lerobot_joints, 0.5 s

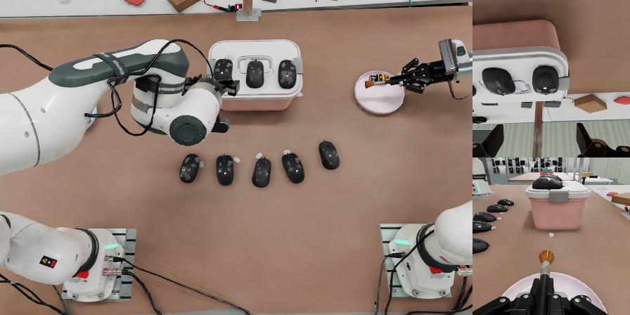R joints -9 41 -15 -103 67 90 -150, 565 -516 104, 2 92 -38, 100 -2 0, 14. L joints -20 -2 -27 -132 77 150 75, 469 106 298, 76 -10 -64, 12 99 0, 86. Camera -37 31 1053, 32 2 -95, -1 -100 -3
{"right_j1.pos": -9.4, "right_j2.pos": 41.2, "right_j3.pos": -15.2, "right_j4.pos": -103.3, "right_j5.pos": 67.0, "right_j6.pos": 89.8, "right_j7.pos": -149.9, "right_grip.pos": 16, "left_j1.pos": -20.1, "left_j2.pos": -1.7, "left_j3.pos": -26.7, "left_j4.pos": -132.0, "left_j5.pos": 76.9, "left_j6.pos": 149.6, "left_j7.pos": 75.1, "left_grip.pos": 97}

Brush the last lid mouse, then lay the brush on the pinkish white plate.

{"right_j1.pos": -9.2, "right_j2.pos": 41.7, "right_j3.pos": -15.2, "right_j4.pos": -103.4, "right_j5.pos": 67.2, "right_j6.pos": 90.2, "right_j7.pos": -150.3, "right_grip.pos": 0, "left_j1.pos": -20.1, "left_j2.pos": -1.7, "left_j3.pos": -26.7, "left_j4.pos": -132.0, "left_j5.pos": 76.9, "left_j6.pos": 149.6, "left_j7.pos": 75.1, "left_grip.pos": 98}
